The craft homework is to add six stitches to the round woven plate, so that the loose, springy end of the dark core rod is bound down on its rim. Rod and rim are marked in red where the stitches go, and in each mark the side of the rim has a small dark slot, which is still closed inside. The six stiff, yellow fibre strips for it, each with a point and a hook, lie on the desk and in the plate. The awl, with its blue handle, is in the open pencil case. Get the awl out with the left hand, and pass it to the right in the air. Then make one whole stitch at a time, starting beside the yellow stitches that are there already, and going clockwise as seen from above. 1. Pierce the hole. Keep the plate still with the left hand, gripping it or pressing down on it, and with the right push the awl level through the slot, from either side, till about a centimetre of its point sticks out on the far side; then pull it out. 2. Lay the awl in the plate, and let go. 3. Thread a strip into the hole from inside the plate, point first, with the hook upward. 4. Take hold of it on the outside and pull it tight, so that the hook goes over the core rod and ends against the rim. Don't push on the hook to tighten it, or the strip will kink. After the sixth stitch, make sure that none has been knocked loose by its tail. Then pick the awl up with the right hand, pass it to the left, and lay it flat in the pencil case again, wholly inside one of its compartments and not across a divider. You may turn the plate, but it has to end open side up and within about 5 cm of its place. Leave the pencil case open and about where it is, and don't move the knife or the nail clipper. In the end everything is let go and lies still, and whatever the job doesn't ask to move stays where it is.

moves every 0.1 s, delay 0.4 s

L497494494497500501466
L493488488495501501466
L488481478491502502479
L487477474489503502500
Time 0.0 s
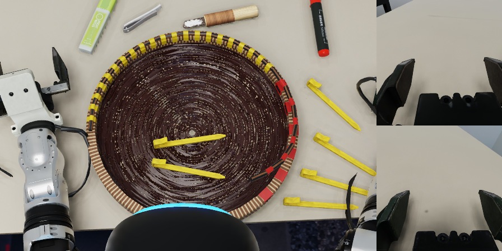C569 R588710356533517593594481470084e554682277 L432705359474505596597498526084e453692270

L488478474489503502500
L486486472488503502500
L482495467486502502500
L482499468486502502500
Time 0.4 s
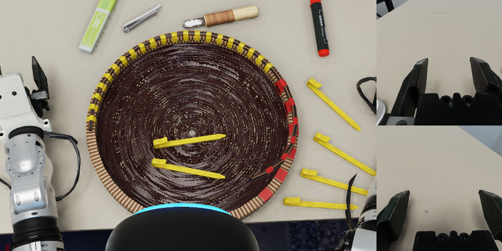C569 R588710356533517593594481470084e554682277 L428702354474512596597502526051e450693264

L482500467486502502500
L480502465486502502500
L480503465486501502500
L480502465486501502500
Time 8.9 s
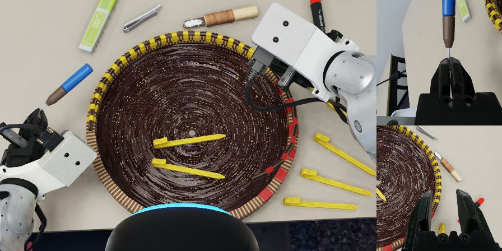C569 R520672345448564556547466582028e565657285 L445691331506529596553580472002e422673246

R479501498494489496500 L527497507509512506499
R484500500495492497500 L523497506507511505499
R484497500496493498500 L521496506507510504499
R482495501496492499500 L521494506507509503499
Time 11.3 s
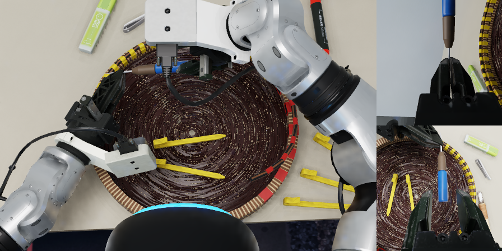C569 R491673340442581511496483599028e545645299 L474685342546501589519597488002e426677263

R496505500
R492510501499499500500
R488516501
R489518503500500501500
R490518502
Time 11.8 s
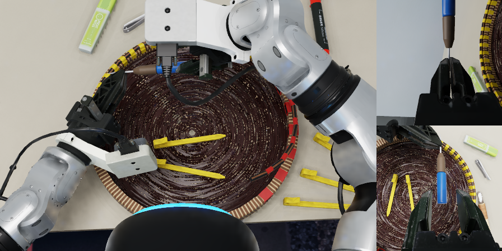C569 R491673340442581511496483599028e544645299 L474684342546501589520597489002e426677263

R493512502
R494510502
R495510501
R495510501
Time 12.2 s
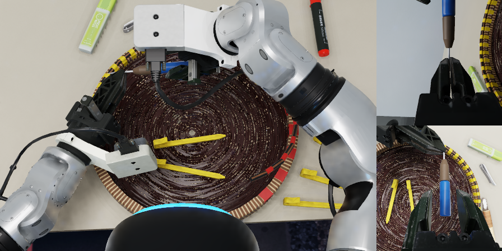C569 R487677340441580509495485599028e542648300 L474684342546501589520597489002e426677263

R495509501
R496508501
R496508500
R496508501
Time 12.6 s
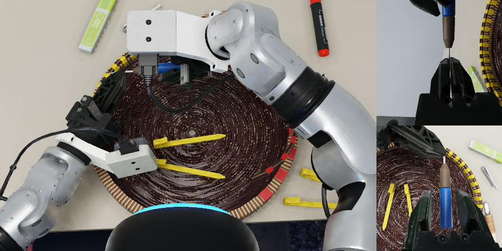C569 R485680340441580510496485599028e540650300 L474684342546501589520597489002e426677263

R497507500
R499505500500499500472
R500503500500499500472
R500503499500499500484
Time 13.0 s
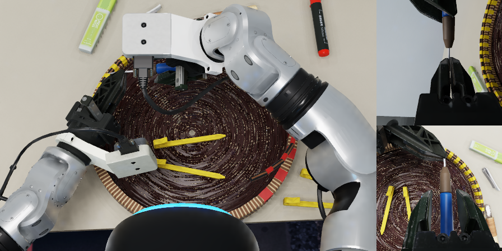C569 R483682340441580510496484599028e539651300 L474684342546501589520597489002e426677263

R500503499500499500487
R500503499500499499487
R500502499499499499487
R500502499
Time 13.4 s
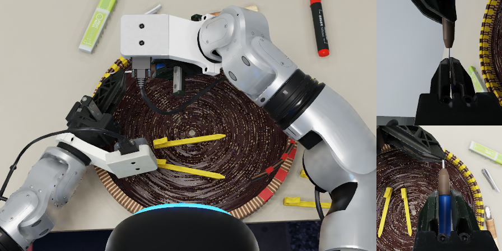C569 R483683341440580511496484599014e538651300 L474684342546501589520597489002e426677263

hold
hold
hold
L500499501501500500517
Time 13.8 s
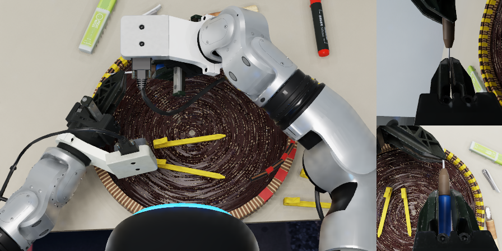C569 R483684341440580510495484599014e538651300 L474685342546502589520597488002e426677263

L500499501501500500517
L500499501500500500513
R499498500 L499502500
R499498500 L499502500
hold
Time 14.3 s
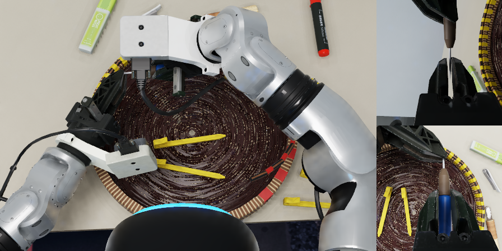C569 R483684341441580510495484599014e538651300 L474684342546501589520597489011e426677263

hold
L495501492
L491501484
R509498496500503501490 L486500480499498495519
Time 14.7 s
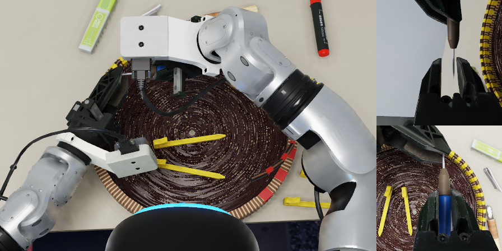C569 R483684341441580510495485599014e538651300 L474684342546501589520597489018e426676263

R518497491500507502490 L486498481499496490519
R528495486499511503490 L487497490498495487511
R530493481499512504490 L490498497498494486500
R533491480499513504490 L492499502497494486500
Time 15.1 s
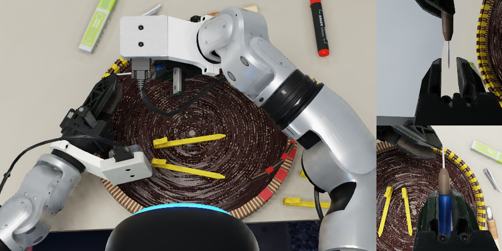C569 R483684341441580510495485599014e539651300 L471686339545502589519597488022e425675260

R521493485499508503490 L495502501497495490500
R521493486499507504490 L493503502497495491500
R526495485499507505490 L491505503496494490500
R536496482500510506490 L490505503496493487500
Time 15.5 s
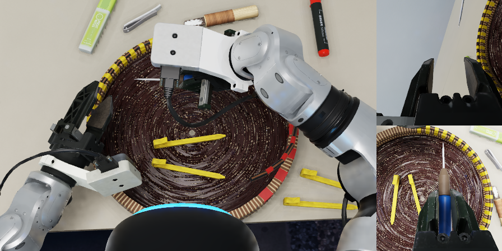C569 R494683336441579516509486599014e549654296 L467685335539498592533594487036e424675255

R522494487501506505490 L493505502497495491500
R522494487501504505490 L493505502497495491500
R527495486501505506490 L492505502496495490500
R536498482500506507490 L490505502495493487500
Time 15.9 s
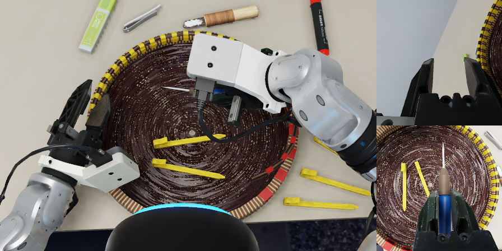C569 R504682331440577521520489597014e559656291 L465685336533497594545588487036e425677254

R521494487502503506490 L492505501496495490500
R522493488502503506490 L493505502496495490500
R526495486502504507490 L493504502497495490500
R536497483501506507490 L491505502496493487500
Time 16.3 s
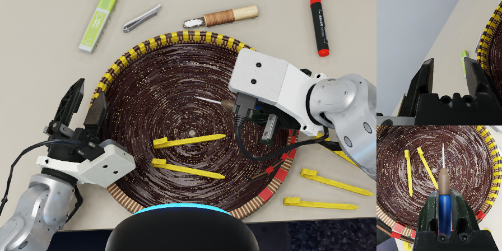C569 R515682325438574525528491596014e568658282 L463686337527496596556582487036e426679253

R523492489503503506490 L492505501496494491500
R523490490504504506490 L493506501496495491500
R528493487502505506490 L493505501496495490500
R536495483501506506490 L493505502496494487500
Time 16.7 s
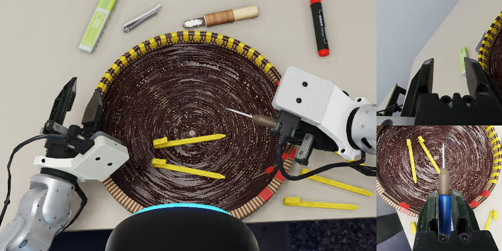C569 R525682320435570529535493593014e575660270 L460686338521496598566574489036e428681252

R526491491503504504490 L494505501496495490500
R527496492503504503490 L494506501496495490500
R531504488501504503490 L494506500495494489500
R537509484499505503490 L494506500495493487500
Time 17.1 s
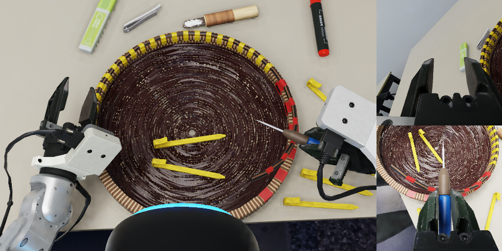C569 R534682315432565533541496591014e578660257 L458687339514498599575565491036e430683252

R533516487499502500490 L497507498493494488500
R528525488497499496490 L500508496492494488500
R525534488495497495490 L502508494491495489500
R517526490495498496490 L502507495493497493500
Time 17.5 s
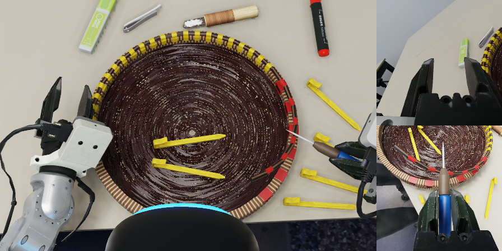C569 R544682310430561537545498589014e578662248 L455688340507501600583555494036e432685252

R514525490495498497490e501495496 L504508493491496491500
R512524490495498496490e502493497 L505510492489494489500
R511522491496498497490 L506509492490495490500
R506513494 L505509492489495489500
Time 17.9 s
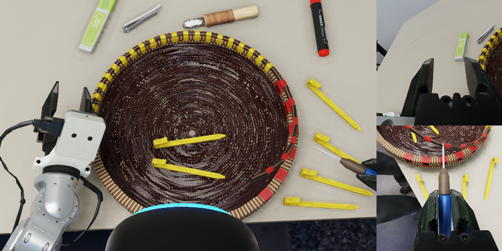C569 R553689307432564536545498589014e577663244 L454690339500508600590543496036e434687251

R504507495 L506510491488494487500
R502504496 L508511490486493484500
R502504496e503491498 L508511489486494486500
R502504496e503490498 L507509491489497490500
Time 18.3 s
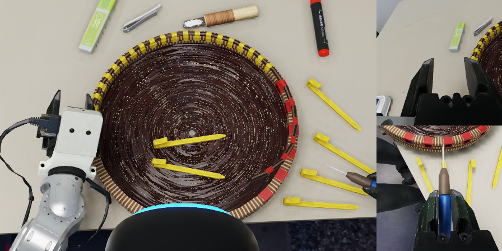C569 R556695305433567531542499591014e577662243 L455693337495519598594533498036e437689252

R501503497 L507508492491497492500
L507508493491497492500
L509508493490497490500
L507507494492498493500
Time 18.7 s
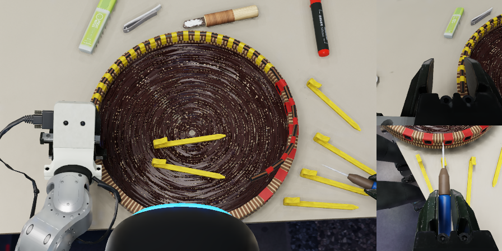C569 R557696304434568531541499591014e577662243 L456695334491534594599516504036e442692253

L507507494493499494500
L507506494494499494500
L508504496496500495500
Re501494500 L507503497497501497500
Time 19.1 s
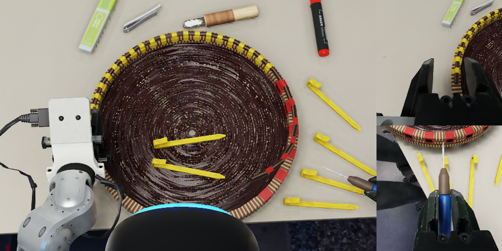C569 R557696304433568531542500591014e578660243 L457697332489544589599507509036e448694256

Re501494500 L507502498
L508501499
L508501499e497499499
L508500499e497499499
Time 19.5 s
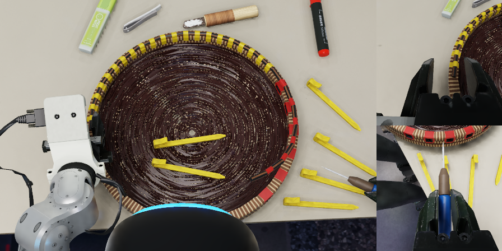C569 R557697304433568531542500591014e578660243 L457699331489550586599501512036e451695257

L507501500
L504502499
L502502500
hold
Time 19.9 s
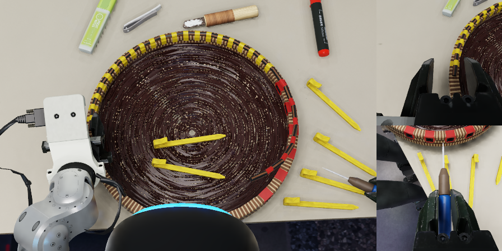C569 R557697304433568530542500591014e578659243 L457699331489550586599501512036e451695258

hold
hold
hold
L499502500497500500500
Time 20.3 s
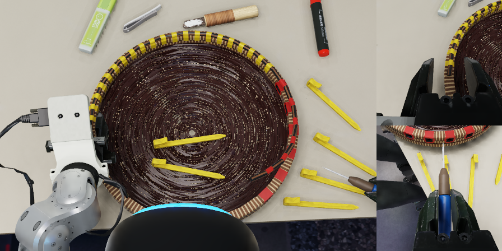C569 R557697304433568531542500591014e578659243 L459699331491550586599500510036e451695258

L499504500494500500500
L499508500488500499500
L499512499484500498500
L500517498485501499500e503496517
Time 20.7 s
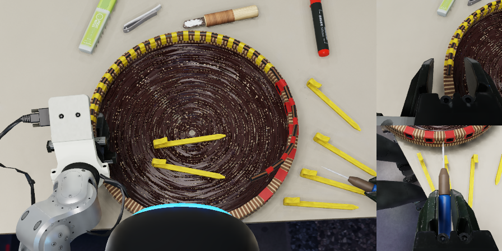C569 R557696304433568530542500591014e578659243 L459699331491551586599500510036e451695258

L498520497488501500500e490496505
L500518499494501500500
L506515500498501498500
L502509501
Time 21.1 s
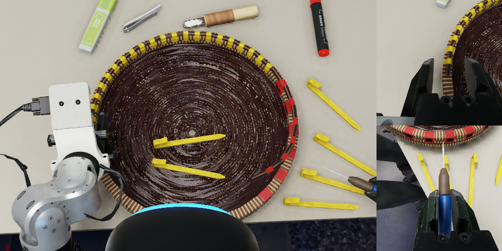C569 R557696304433568530542500591014e578659243 L459701331492561579599499511036e455694264

L500503502e488497497
L500500502501500500463e490497500
L501500501500501499463
L503500500500501499477
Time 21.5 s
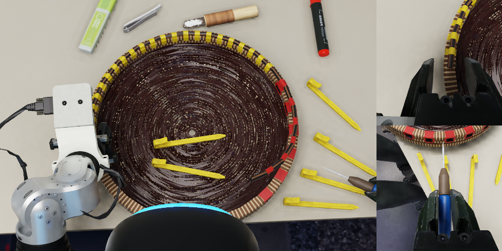C569 R557696304433568530542500591014e578659243 L459708330493568573600500510036e451694263

L500500500500500500486
L499499500500500500486
L499499500500500500486
L500500503500502500490
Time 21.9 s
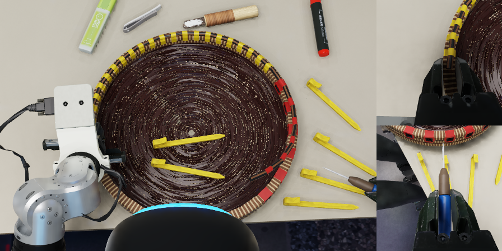C569 R557696304433568530542500591014e578659243 L459708331493567574600500510015e449693263

L500500506500503500490
Re501494500 L500500511500507500490
Re501494500 L501500514500510500490
L501500517500512500490e476485512
L502500517500512500490e478484512
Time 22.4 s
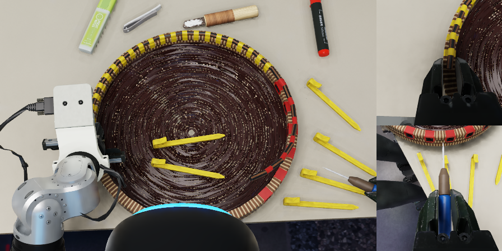C569 R557697304433568530542500591014e578659243 L459708331494567574600500508015e448693263

L503500517500513500490
L504501517500513500490
L505501517500513499490
L504500517500512499490
